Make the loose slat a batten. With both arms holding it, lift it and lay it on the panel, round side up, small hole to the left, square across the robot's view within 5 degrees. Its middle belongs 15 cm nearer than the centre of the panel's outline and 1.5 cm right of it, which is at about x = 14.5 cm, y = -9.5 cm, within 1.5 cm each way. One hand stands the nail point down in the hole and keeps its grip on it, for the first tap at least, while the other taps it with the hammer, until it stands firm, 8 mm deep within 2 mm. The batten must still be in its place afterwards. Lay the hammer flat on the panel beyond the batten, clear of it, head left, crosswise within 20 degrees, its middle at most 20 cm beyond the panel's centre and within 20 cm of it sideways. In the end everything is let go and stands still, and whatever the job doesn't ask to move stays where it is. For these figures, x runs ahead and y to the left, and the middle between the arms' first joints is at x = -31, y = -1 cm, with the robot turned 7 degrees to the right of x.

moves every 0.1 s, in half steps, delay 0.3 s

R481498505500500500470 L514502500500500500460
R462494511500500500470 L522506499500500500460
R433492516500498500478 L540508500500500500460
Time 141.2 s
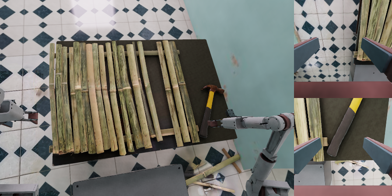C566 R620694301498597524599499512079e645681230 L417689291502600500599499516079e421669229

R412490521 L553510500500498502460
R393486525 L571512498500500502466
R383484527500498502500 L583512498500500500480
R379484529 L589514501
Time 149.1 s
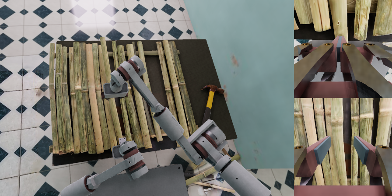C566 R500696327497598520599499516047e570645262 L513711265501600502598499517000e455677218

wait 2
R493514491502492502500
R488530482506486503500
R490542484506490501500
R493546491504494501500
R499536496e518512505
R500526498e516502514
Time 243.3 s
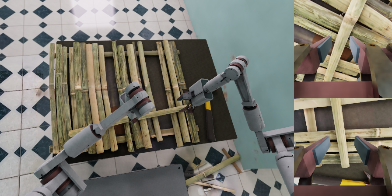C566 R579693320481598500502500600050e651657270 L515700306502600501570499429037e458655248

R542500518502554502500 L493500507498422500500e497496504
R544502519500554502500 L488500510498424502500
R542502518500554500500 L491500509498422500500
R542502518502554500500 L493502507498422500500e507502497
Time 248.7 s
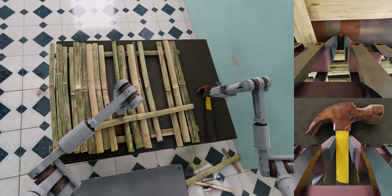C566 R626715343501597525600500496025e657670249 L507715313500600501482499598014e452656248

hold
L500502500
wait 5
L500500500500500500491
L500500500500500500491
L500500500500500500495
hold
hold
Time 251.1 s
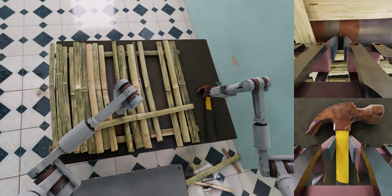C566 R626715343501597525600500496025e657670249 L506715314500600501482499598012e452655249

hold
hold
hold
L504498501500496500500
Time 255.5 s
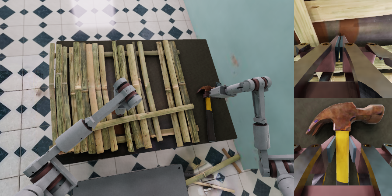C566 R625713341501597523600499497025e657669250 L507713313502600501488499599002e450655250

R465396489498496516490
R437416475496494530490
R412442463492492539490
R403460456492490543490
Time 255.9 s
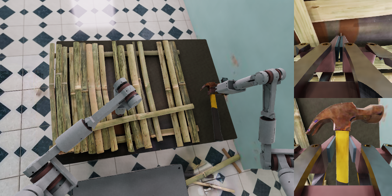C566 R622694339496598521600505498025e655666256 L507713313502600501488499599002e450655250

R398468451491488547490
R398470449489488547490
R400470451489490545490
R409474456490490541490e439524477
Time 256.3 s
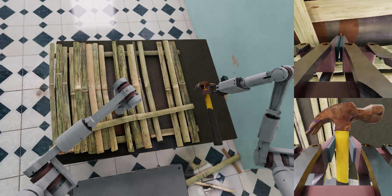C566 R601683330462592513593537504025e648667257 L507713313502600501488499599002e450655250

R421476460491490535490e441522477
R440482469494494527490
R457488479495496519490
R479494489497498510490
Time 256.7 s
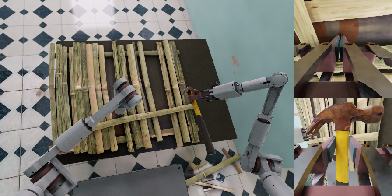C566 R581677320435576503576564507025e638672253 L507713313502600501488499599002e450655250

R496498497
hold
hold
hold
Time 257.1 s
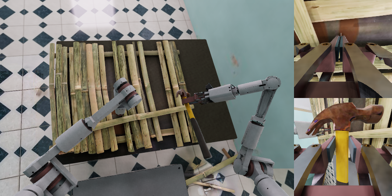C566 R576676317429570500570571507025e633674250 L507713313502600501488499599002e450654250

R498498500 L496484499
R498498500502500500490 L492468499
L484466498500514500500
L479468495500528500500
R489500494 L472480496500540500500
R479500491499498504490 L468494495500552498500
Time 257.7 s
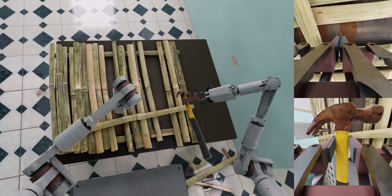C566 R576676317429570500570571507025e632674250 L505708313502600500492500600002e447653251

R468502485497498508490 L467500493500554500500
R458502482497498510490 L467500493500552500500
R445500474498496512490 L469500493500552500500
R438500471498496512490 L467500493500552500500
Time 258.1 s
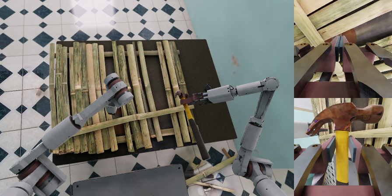C566 R572676316427568499568573507025e630675248 L499706311502600499529500596002e439652252

R432502468496496514490 L467500493500552500500e477506493
R426502465496496516490 L466500495500552500500e483510489
R425502463498496516490 L471502492500552500500
R425500463498496516490 L469500491500554500500
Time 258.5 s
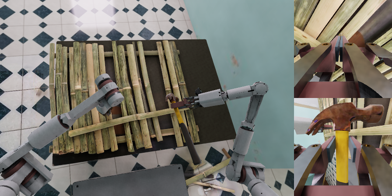C566 R559676310421561496561579507025e623678243 L491705310502600498566500575002e431650253

R424500465496496516490 L467500493500554500500
R424500465496496516490 L466500495500552500500e481508489
R425500463498496516490 L467500493498552500500e490514486
R425500463498496516490 L471502490498552500500
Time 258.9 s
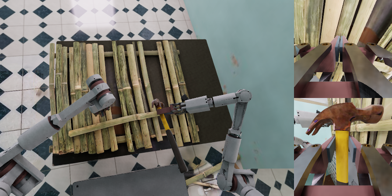C566 R543676303414551492551586506025e613680235 L485706308502600498591500541002e425650252

R425500463496496516490 L467500489498552502500
R425500463496496516490 L461500490498552502500
R427500463496494516490 L461500490498554502500e481506489
R427500463496494516490 L461502490497554504500e490514484
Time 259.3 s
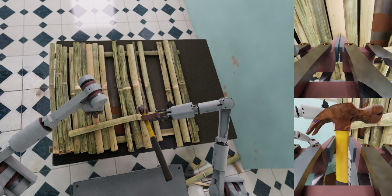C566 R526676295409541489540591506025e604681226 L478706306500600496600500500002e420650251

R424500465498496516490e487502468 L467502489498552502500
R424500465498496516490e492504469 L467500489498552502500
R429504463496496514490 L461502490498552502500e477504489
R427500463496496516490 L461502490498552502500e484512484
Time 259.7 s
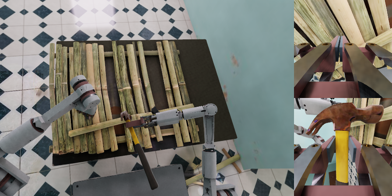C566 R510676288405529485528596505025e597681219 L471706304496600495591501458002e414650249

R430500466496496514490e491500480 L466502487498552502500
R436502468496496512490e502504488 L463502489497552504500
R449510474499496508490 L461502490497554504500e478504485
R457510479499498506490 L461500490498554502500e483514479
